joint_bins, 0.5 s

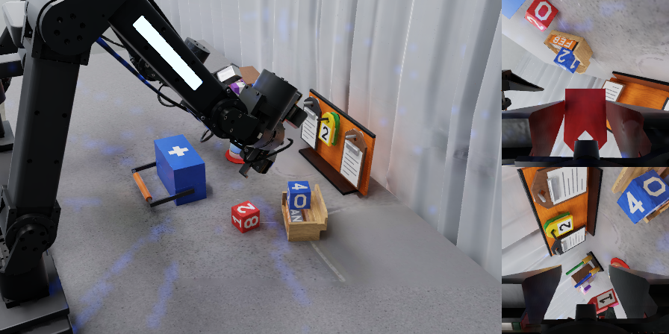R joints 3 107 57 16 -29 -86, 475 -146 165, 67 52 -53, -63 4 -77, 56. L joints -13 126 65 27 47 -5, 457 13 125, 37 -85 -39, 69 53 -50, 43. Camera 23 -833 611, 41 74 -53, 87 -49 0

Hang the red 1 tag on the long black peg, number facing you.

128 128 128 128 128 128 176 122 148 162 125 149 185 103
